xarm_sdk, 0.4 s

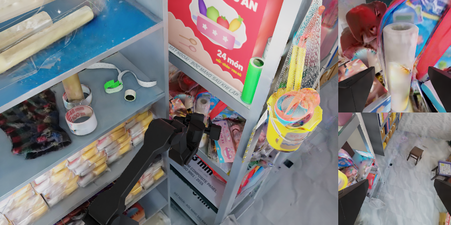R 357 -315 622, 74 -3 -68, -5 -100 -1, 86. L 572 250 162, 95 19 -25, 20 -98 -1, 69. Camera -193 -1 1209, 55 28 -79, 45 -89 0
right.set_servo_cartesian([356.6, -315.0, 622.0, -179.5, -47.5, -3.1])
right.set_gripper_position(850)
left.set_servo_cartesian([572.1, 249.7, 162.3, -178.7, -75.5, 10.1])
left.set_gripper_position(682)

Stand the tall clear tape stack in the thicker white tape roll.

right.set_servo_cartesian([356.6, -315.2, 622.1, -179.6, -47.6, -3.0])
left.set_servo_cartesian([611.1, 258.5, 146.2, -181.0, -75.6, 13.0])
left.set_gripper_position(688)
